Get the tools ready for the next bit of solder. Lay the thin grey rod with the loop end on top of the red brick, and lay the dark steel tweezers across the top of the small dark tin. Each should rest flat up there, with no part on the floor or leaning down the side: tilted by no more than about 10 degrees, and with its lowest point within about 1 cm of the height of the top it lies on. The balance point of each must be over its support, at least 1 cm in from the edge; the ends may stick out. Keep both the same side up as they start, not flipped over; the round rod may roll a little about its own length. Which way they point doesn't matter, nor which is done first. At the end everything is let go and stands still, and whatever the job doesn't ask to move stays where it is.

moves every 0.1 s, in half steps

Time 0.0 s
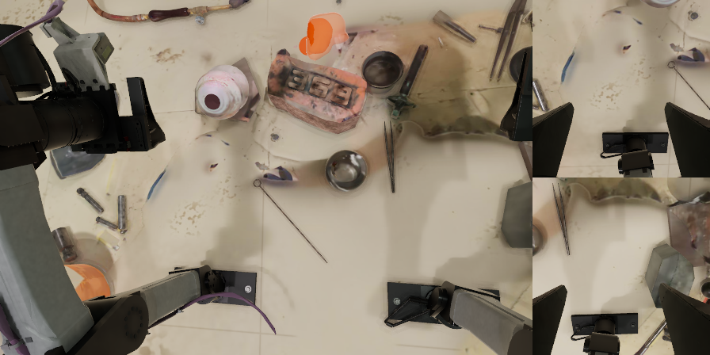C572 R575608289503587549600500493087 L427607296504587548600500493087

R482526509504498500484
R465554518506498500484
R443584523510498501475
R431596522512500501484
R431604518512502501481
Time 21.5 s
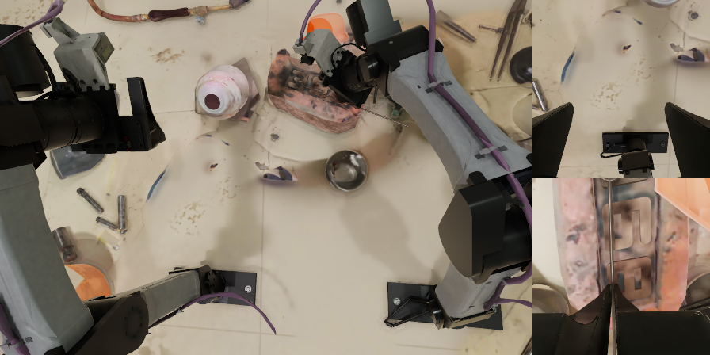C572 R511656328450582527548501588003 L427607296504587548600500493087

R498516504496494502498
R498522502494494502498
R500528500492496500498
R500526500494496500529
R500526500494496500529
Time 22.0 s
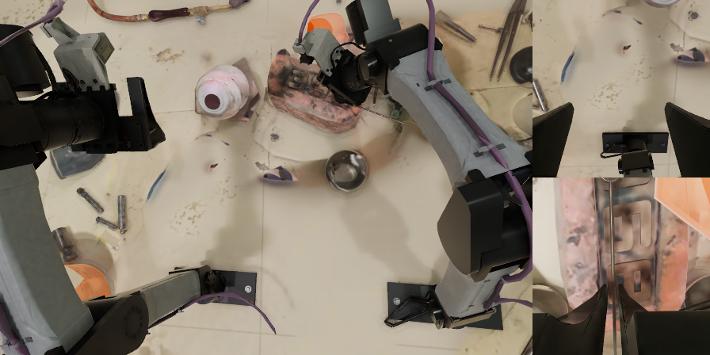C572 R511656329449582526547501588020 L427607296504587548600500493087

R502522500496498500521
R504518502
R506462502510498501500
R506408500524498507500
R508376494522498507500
R509350486520498505500
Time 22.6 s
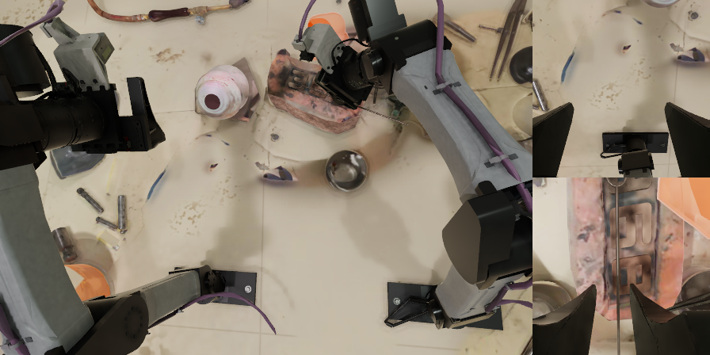C572 R511648327448581528547500588031 L427607296504587548600500493087

R511360481518498505500
R511382479516500505500
R511422481512500503500
R508444494510500503500
R506462498508500502500
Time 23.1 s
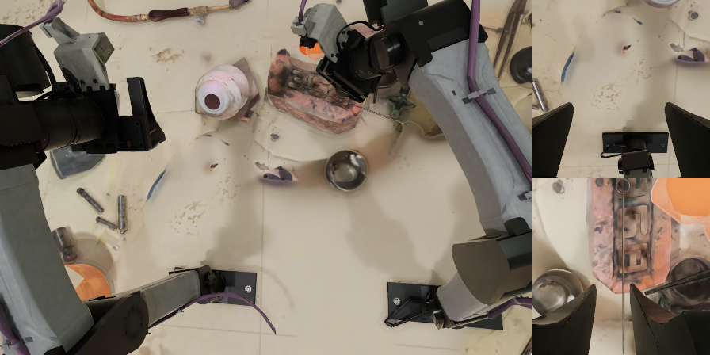C572 R512635324447579531546497588031 L427607296504587548600500493087

R506466500508500502500
R504468500508500502500
R504468500508500502500
R504468500508500502500
R504468500508500502500
R504468500508498502500
R504470500508498502500
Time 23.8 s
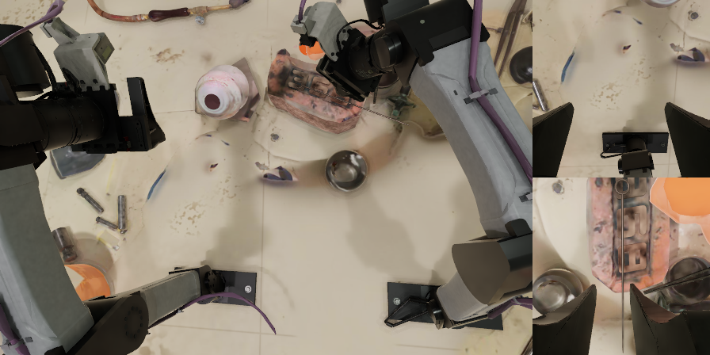C572 R512634324447579531547496588031 L427607296504587548600500493087

R504472500508500502500
R504474500506500502500
R504474498506500502500
R504474500506500504500
R504476498506500502500
R504476498506500502500
R504476498506500502500
R504476498506500502500
R504476498506500502500
R504478500506500502500
R504484500
R502490502
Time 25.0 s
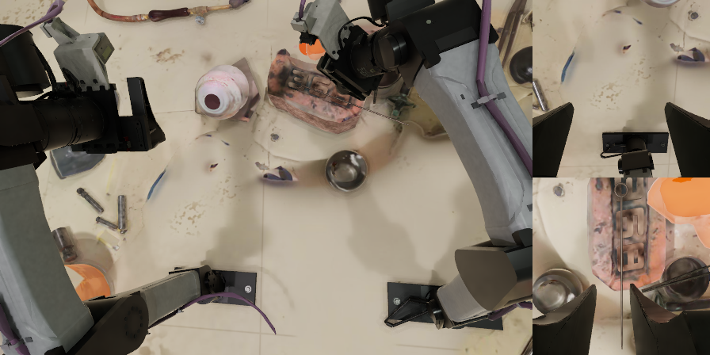C572 R512631324446578533547494588031 L427607296504587548600500493087

R502496502
R502498502
hold
hold
hold
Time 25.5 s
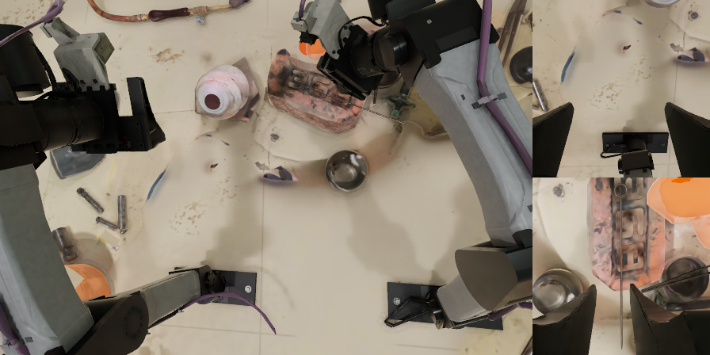C572 R512631324446577533547494588031 L427607296504587548600500493087

hold
hold
hold
hold
hold
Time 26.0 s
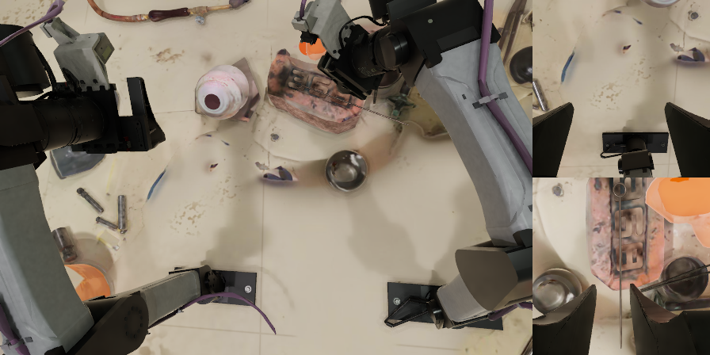C572 R513631324446577534547494588031 L427607296504587548600500493087

hold
hold
hold
hold
hold
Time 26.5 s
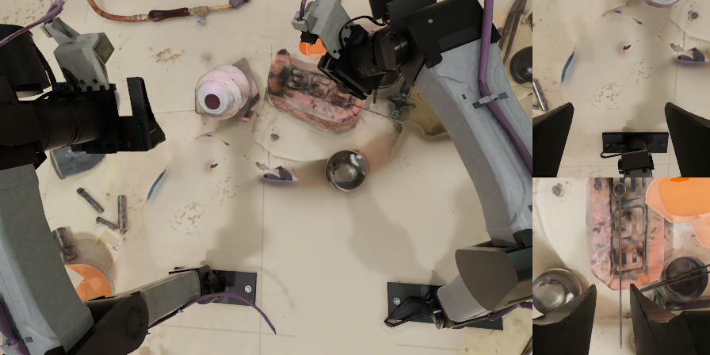C572 R513631324446577534547494588031 L427607296504587548600500493087

done
